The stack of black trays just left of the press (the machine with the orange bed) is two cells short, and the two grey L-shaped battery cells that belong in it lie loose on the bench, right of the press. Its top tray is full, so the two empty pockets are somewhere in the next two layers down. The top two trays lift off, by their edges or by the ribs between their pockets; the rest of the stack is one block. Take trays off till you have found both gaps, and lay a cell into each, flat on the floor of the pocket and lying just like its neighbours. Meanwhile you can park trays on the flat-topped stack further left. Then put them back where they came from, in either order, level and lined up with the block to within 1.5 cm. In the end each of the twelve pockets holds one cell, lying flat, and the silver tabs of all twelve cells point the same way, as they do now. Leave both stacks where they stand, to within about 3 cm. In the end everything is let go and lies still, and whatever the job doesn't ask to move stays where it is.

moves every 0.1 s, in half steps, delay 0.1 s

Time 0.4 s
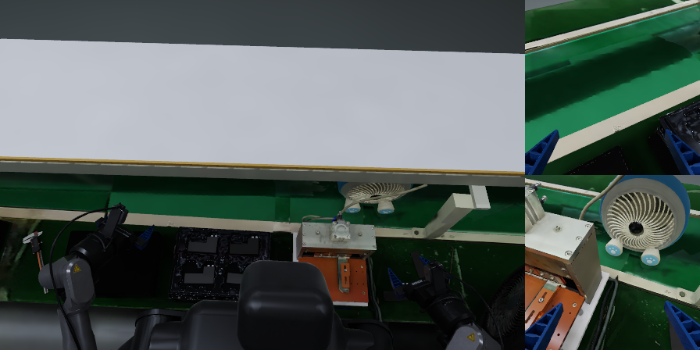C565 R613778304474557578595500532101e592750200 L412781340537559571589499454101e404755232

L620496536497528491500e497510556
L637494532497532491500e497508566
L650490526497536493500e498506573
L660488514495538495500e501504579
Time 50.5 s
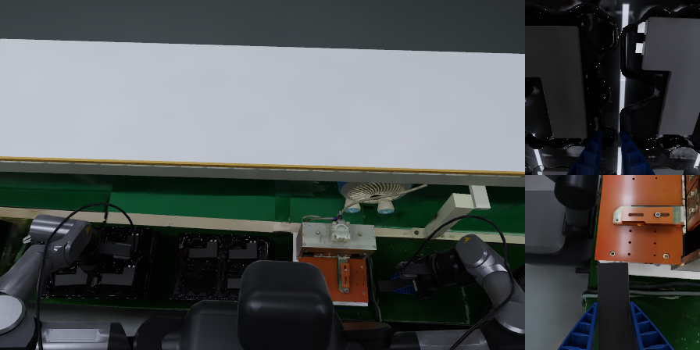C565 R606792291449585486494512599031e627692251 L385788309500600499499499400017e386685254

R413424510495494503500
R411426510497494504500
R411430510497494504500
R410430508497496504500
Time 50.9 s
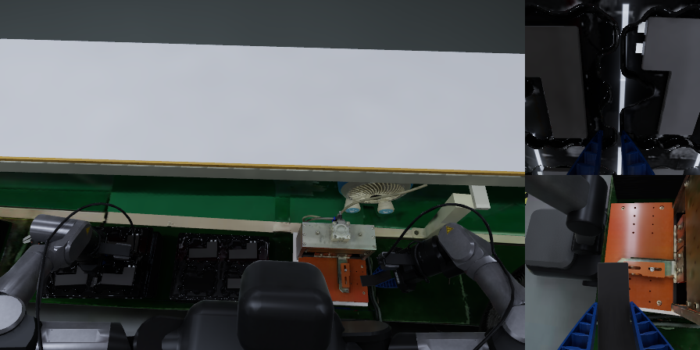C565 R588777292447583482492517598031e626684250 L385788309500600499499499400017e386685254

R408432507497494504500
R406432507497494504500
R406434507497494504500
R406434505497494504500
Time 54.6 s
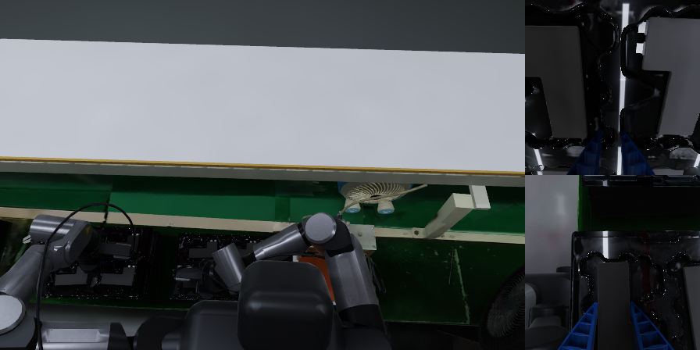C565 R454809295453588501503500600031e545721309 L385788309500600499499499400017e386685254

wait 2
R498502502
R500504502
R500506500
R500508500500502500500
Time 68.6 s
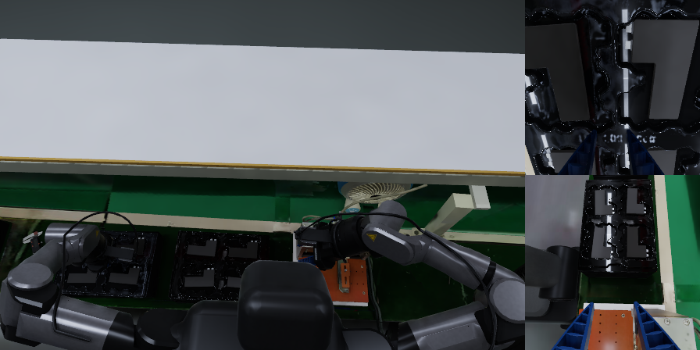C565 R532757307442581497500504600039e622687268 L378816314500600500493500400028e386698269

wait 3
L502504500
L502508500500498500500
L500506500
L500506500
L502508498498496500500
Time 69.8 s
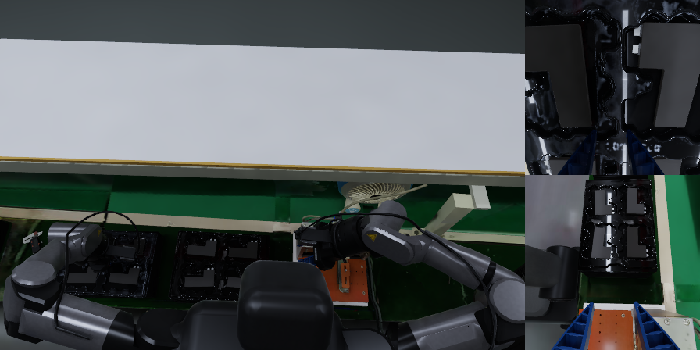C565 R532757307442581497500504600039e622687268 L378818315500600500495500400028e387700271

L499510496
L498510498
L498510498
L500510498
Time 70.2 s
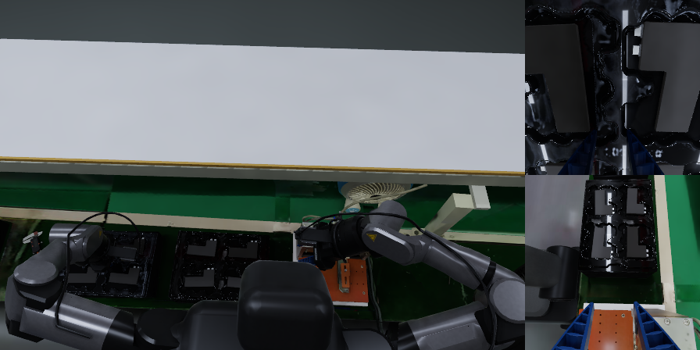C565 R532757307442581497500504600039e622687268 L378820315500600500495500400028e387701272

L501510496
L499506496
L498502498
hold
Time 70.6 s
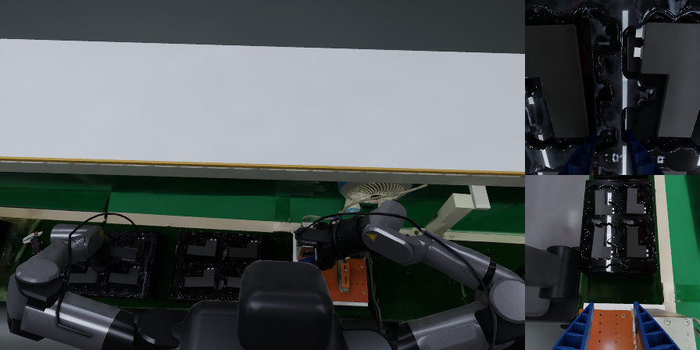C565 R532757307442581497500504600039e622687268 L378821315500600500495500400028e387702272

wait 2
L498500498500500500471
L498500498500500500471
L500500500502500500484
L500500500500500500484
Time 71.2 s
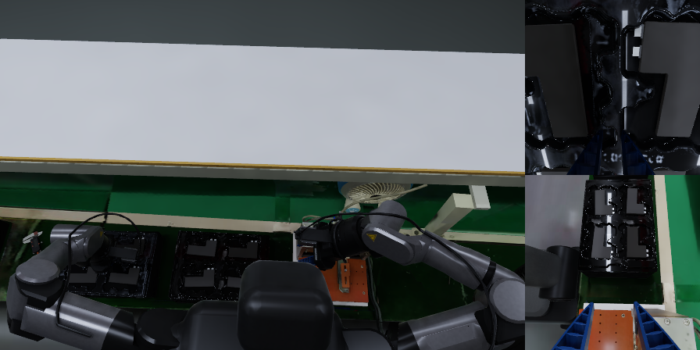C565 R532757307442581497500504600039e622687268 L378821315500600500496500400017e387702272

L500500500500500500484
L506476499
L512450498
L542432501
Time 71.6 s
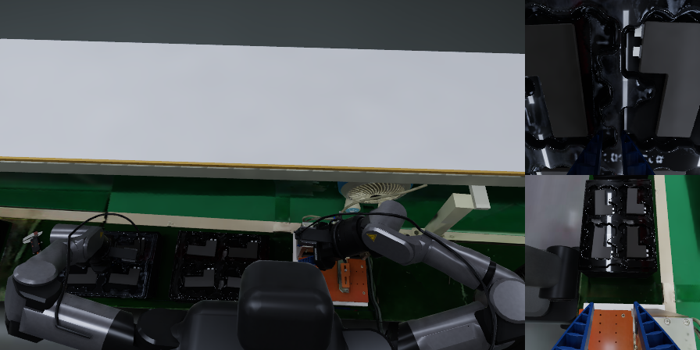C565 R532757307442581497500504600039e622687268 L379819314500600499496499400017e387700271

L572430504
L589432502
L587434498
L588436496
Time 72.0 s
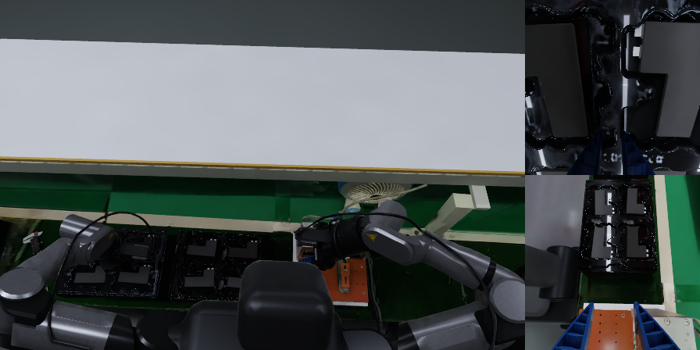C565 R532757307442581497500504600039e622687268 L394805313500600499497499400017e386692266

L588436496
L588436494
L588438494
L572450495
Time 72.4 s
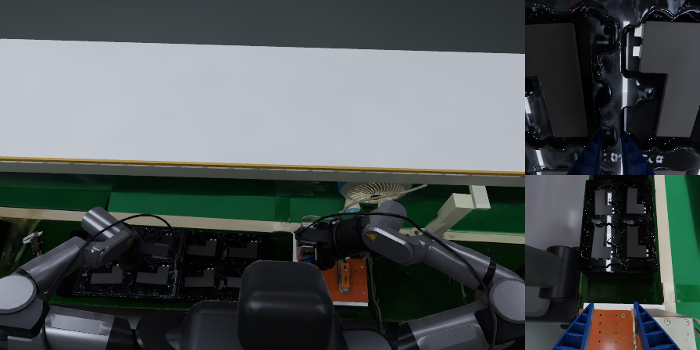C565 R532757307442581497500504600039e622687268 L412793310500600499497499400017e387688263

L555460497
L529478499
L510492502
hold
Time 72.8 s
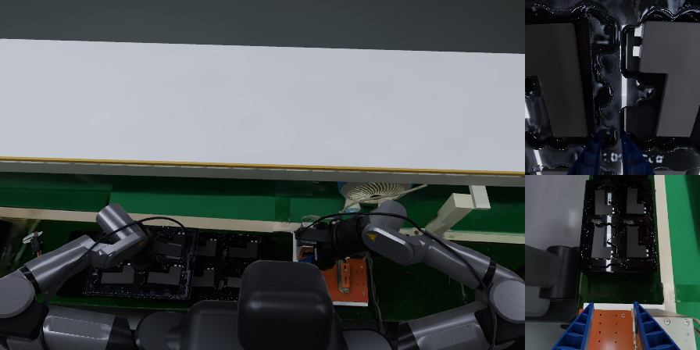C565 R532757307442581497500504600039e622687268 L421786309500600500496500400017e387687264

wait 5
L506502503e501502506
L523510508e502510523
L547520512498498498490e507522546
L568528515497500495490e514530565
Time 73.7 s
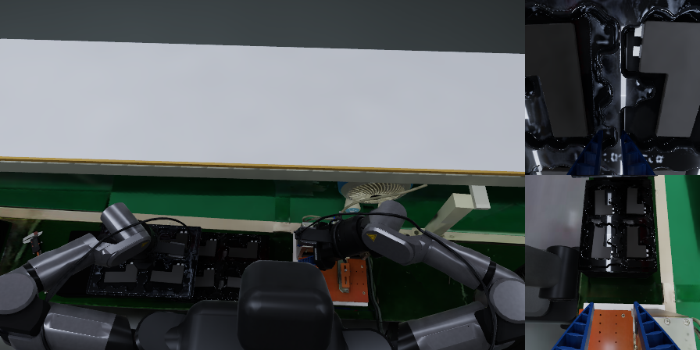C565 R532757307442581497500504600039e622687268 L424787310500600500497500400017e388688268

L584534520497500495490e523534581
L598536518e536536591
L607536513496502497490e549536595
L611536506e562534595
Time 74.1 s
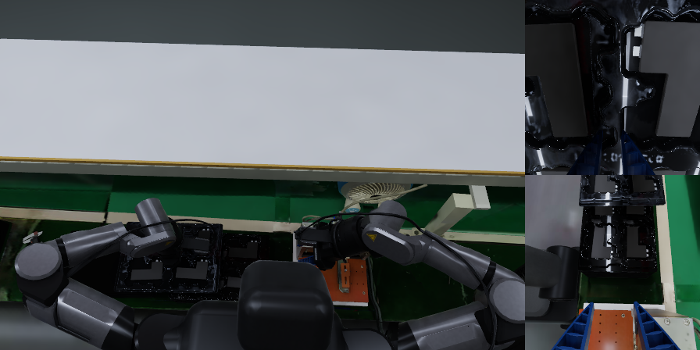C565 R532757307442581497500504600039e622687268 L443794314503600498498498400017e394695284

L609534499e572532591
L605530491502504502490e580528582
L595526487e584522572
L582522483501504504490e580518559
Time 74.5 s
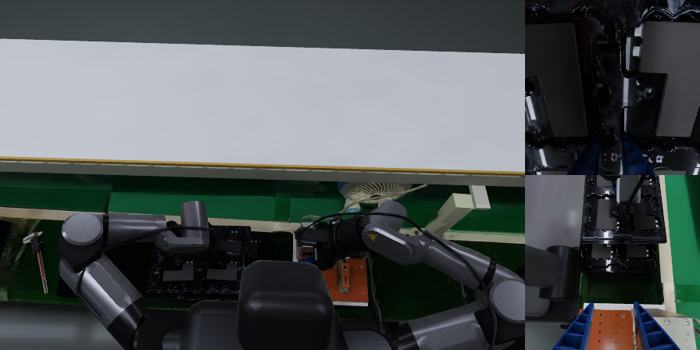C565 R532757307442581497500504600039e622687268 L465801314503600498498498400017e408701301

L565520486503504505490e572514546
L547516487e556510531
L526508492e532504517
L509504497e515502506
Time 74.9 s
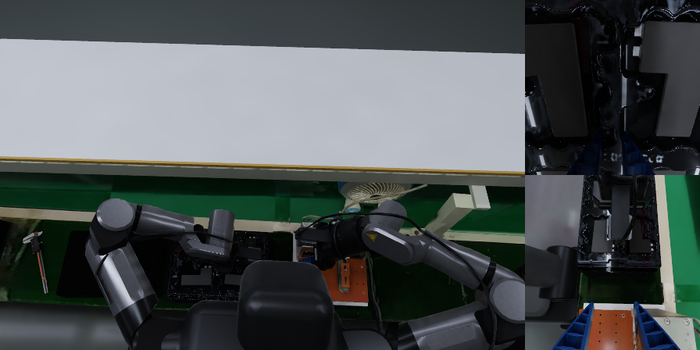C565 R532757307442581497500504600039e622687268 L477804311501600500496500400017e421704310

hold
hold
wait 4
L500504500
L500508500
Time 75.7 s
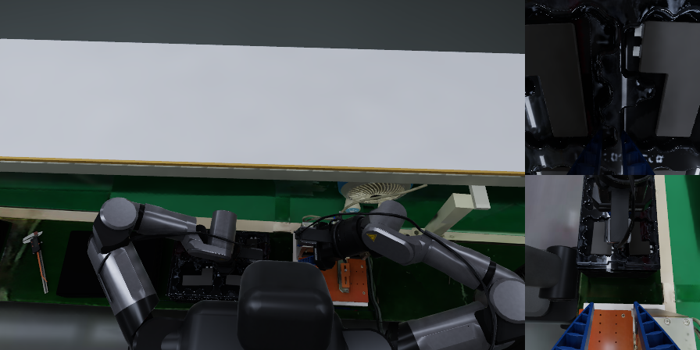C565 R532757307442581497500504600039e622687268 L478805311501600500496500400017e422704311

L500510498
L499510496
L498508498
L500508498
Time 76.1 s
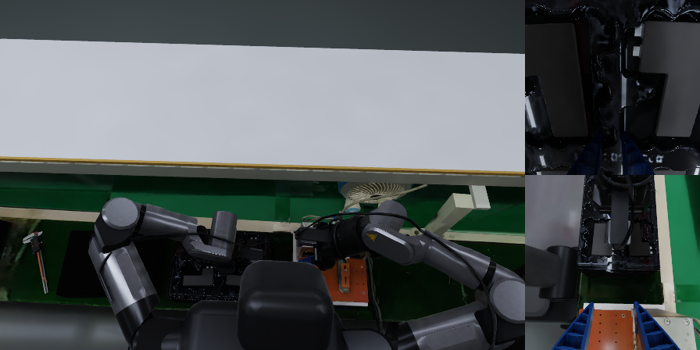C565 R532757307442581497500504600039e622687268 L478806311501600500496500400017e422705311

L500510498
L498510498
L498510498
L500510498
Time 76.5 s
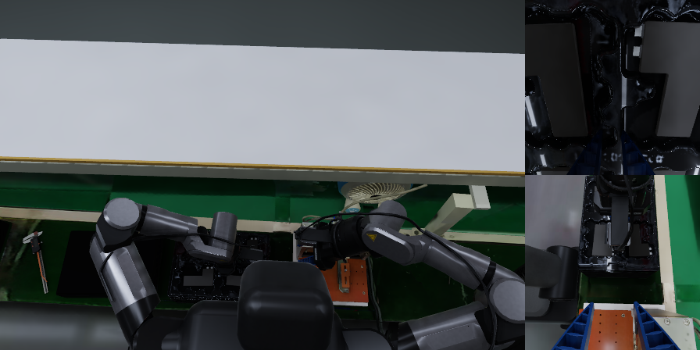C565 R532757307442581497500504600039e622687268 L478808311501600500496500400017e423706311

L498506498
L500500500
hold
L500498500
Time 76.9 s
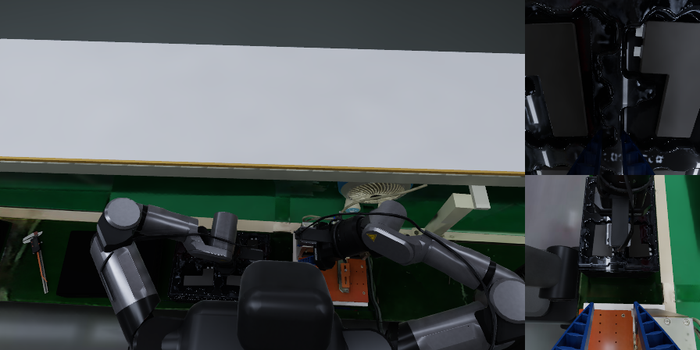C565 R532757307442581497500504600039e622687268 L478808311501600500496500400017e423706311

hold
L500500500500500500514
L500500500500500500513
L500500500500500500510
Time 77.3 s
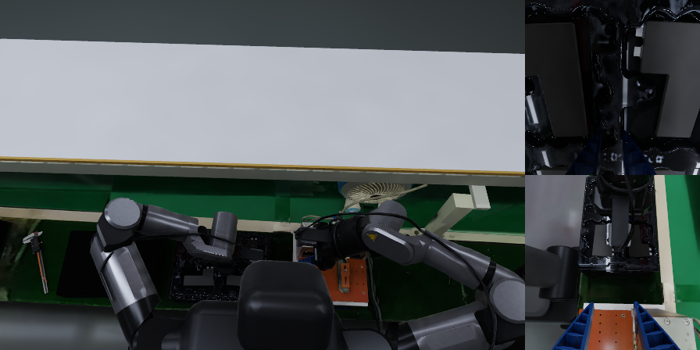C565 R532757307442581497500504600039e622687268 L478808311501600500496500400023e423706311

hold
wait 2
L496478499
L492458499
L475438502
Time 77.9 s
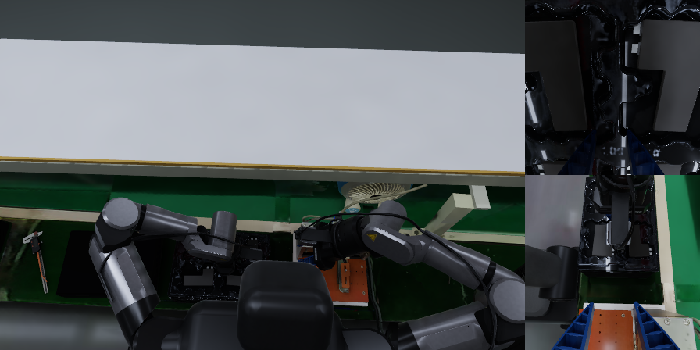C565 R532757307442581497500504600039e622687268 L477805311500600500496500400028e421704310

L457428501
L451424504
L451426502
L461442502
